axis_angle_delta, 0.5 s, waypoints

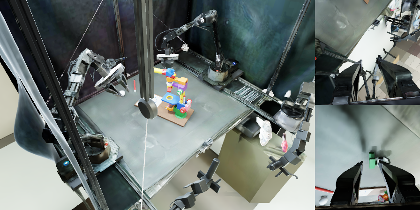R 284 -274 35, -26 13 -96, -80 -59 13, 33. L -26 285 351, -53 -38 -76, -41 -67 62, 32. Camera -682 661 1017, 54 -46 -71, -66 -75 0

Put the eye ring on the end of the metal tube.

right position: -0.5 0.0 -0.2; rotation: -0.25 0.15 0.96 1.7; gripper: 2.7
left position: 0.1 -0.1 0.1; rotation: -0.05 -0.47 0.88 0.6; gripper: 3.3
